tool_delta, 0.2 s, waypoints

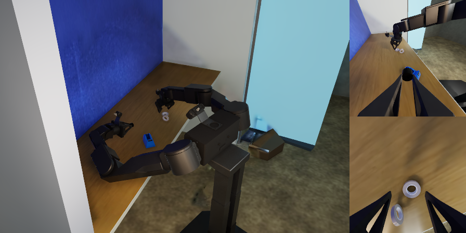R -76 1183 1812, -14 97 21, 82 0 57, 73. L -260 1050 1440, 65 27 71, 74 0 -67, 22. Base. Camera 1230, 0 56 83, 100 0 0

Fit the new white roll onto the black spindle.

R499507500500500501501 L500500500500500500478 B500500500
